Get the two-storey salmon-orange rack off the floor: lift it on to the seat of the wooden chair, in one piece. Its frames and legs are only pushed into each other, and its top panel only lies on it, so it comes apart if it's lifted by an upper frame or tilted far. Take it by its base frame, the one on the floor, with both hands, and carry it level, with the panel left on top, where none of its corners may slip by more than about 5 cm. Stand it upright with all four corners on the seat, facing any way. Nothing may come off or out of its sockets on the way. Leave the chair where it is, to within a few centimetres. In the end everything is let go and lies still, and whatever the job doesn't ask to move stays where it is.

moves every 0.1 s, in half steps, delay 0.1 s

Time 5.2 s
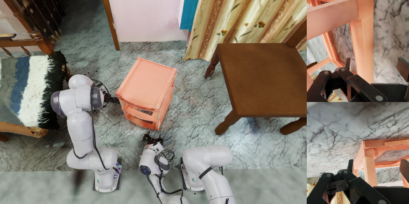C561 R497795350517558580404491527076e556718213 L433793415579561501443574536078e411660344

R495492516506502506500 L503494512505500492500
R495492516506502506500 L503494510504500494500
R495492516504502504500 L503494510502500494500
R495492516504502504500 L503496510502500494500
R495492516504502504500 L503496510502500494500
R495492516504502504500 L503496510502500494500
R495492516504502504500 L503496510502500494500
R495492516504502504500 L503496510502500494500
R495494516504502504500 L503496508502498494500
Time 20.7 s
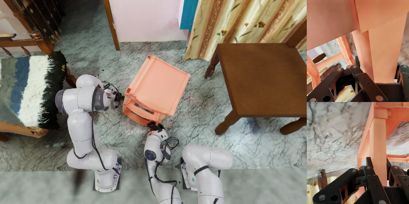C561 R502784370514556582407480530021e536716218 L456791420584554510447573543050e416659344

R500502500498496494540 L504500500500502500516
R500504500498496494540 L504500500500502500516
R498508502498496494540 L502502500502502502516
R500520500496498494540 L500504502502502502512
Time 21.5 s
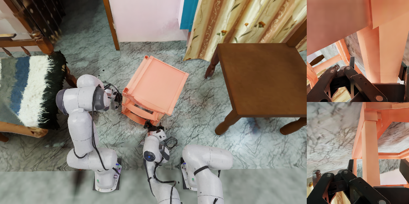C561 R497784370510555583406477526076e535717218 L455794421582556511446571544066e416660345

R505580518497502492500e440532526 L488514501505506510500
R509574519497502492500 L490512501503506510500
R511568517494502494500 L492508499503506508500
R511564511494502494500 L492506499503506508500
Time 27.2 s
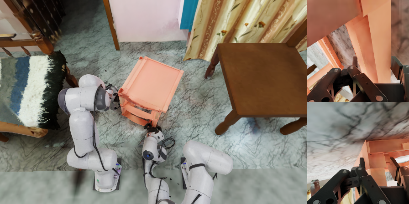C561 R496803375512555583406480527043e518722227 L450799421576564510440563550057e417661346

R498450496497500486490 L504476500501502486490
R500442498499500484490 L504472502501502484490
R500442500503500486490 L506470504501502484490
R502446502505498486490 L506472504501502486490
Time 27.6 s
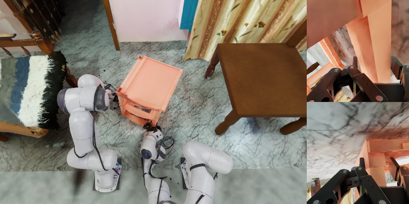C561 R496799374514558581405485528042e520719226 L450798421578561510443566549057e416661346

R502450504505498488490 L506474506501502488490
R502454506505498488490 L505474508501502490490
R500454506505498490490 L503474508501502490490
R500458506505498490490 L503478508501502492490
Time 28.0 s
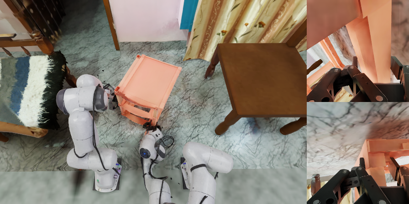C561 R496796374516558580405488528042e522718225 L450796421581558510445568549057e415661346

R500458506505498490490 L502478506501502492490
R500456506505498490490 L502478506501502492490
R500460506505498490490 L502480506501502492490
R500464506505498490490 L502484506500502494490
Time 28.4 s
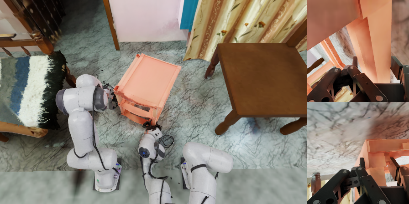C561 R496794374517558580405490528042e523717224 L450795421582557510446569548057e415661346

R500468504507498492490 L502486506500502494490
R500470504507498492490 L502488506
R502472506507498492490e513504491 L502488506
R502472506507498492490 L502488506
R502472506507498492490 L502488506
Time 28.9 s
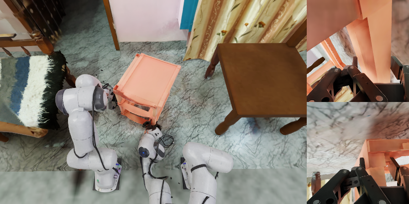C561 R495793374518558579405490528042e523717224 L450794421582556510447570548057e415661346

R502472504507498492490 L504488504
R502474504507498492490 L504490504
R500480502504498494490 L504494502
R500482500504498496490 L504496500
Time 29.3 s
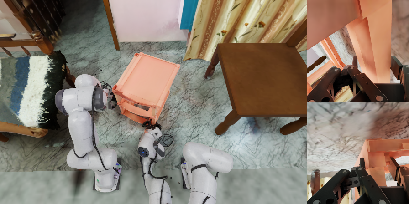C561 R496792375518557580404491528042e523716224 L450793422583555510448570548057e414661345

R500484500504498496490 L504498500
R500484498504498496490
R500484498504498496490
R500484500504498496490
R500484500504498496490
R500484500504498496490
R498484498504498496490
R498486498504498496490
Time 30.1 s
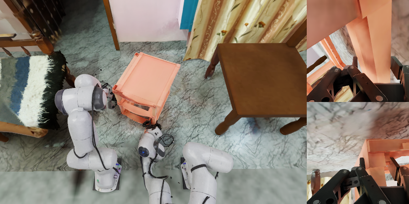C561 R496791375518557580404491528042e523716224 L451793422583554510448571548057e414661346

R498486498
R496488498
R496488498
R496488498
R496474502 L502486504
R496458504504500498490 L505472508500504502490
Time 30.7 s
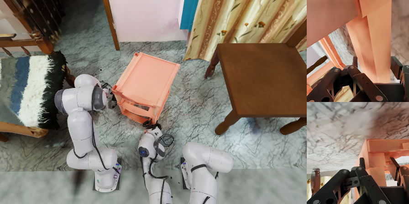C561 R496791375519557580404492528042e523716224 L451792422584554509449571549057e414661345

R497430508502502498490 L509442515
R497408512502504500490 L513420521500506502490
R501382518502506500490 L520392529500506502490
R507366520502506502490 L524374534500506502490
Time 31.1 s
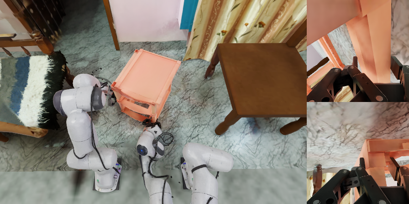C561 R496783376521557579405493530042e525714223 L452785424584554506450571550057e414659342

R514354525500506502490 L532362536498506502490
R520348527500506500490 L538356539500506502490
R526350528502506500490 L545358539500506502490
R530354526504506498490 L549362539502506502490
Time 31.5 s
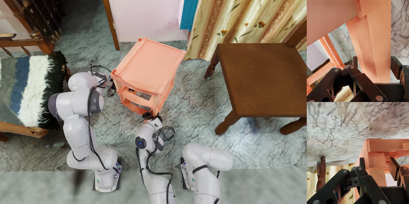C561 R498762379524559577407492535042e528709223 L456764429583555502452571551057e414653335

R538356527504506496490 L555366540502506500490
R542356527506506494490 L561368540502506498490
R552354528506504494490e494508502 L569366541502506498490
R560350530509504493490e490506505 L575364541
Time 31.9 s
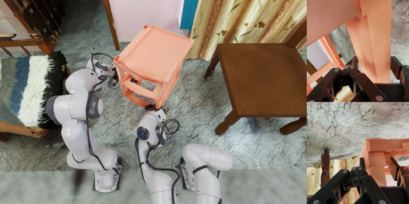C561 R504743383525561576408491538042e529704223 L464745434583556498453571552057e416650329

R568354531509504493490 L583366542502504498490
R574356531509504493490 L587370542
R582362532507502492490 L594378540
R588364530507502492490 L602382539
